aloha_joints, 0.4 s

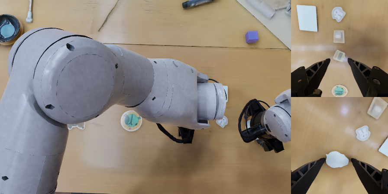R joints -145 65 78 -121 37 2 2, 251 -319 12, 0 0 -100, 90 43 0, 74. L joints 160 108 -133 -92 -115 40 -1, 275 -100 35, -2 0 -100, -100 0 2, 51. Camera 149 0 858, 23 0 -97, 0 -100 0
[2.793, 1.880, -2.316, -1.611, -2.015, 0.695, -0.011, 0.62, -2.534, 1.140, 1.366, -2.107, 0.649, 0.042, 0.031, 0.90]

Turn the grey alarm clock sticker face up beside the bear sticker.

[2.793, 1.880, -2.318, -1.611, -2.015, 0.696, -0.011, 0.63, -2.540, 1.140, 1.371, -2.098, 0.653, 0.036, 0.042, 0.61]
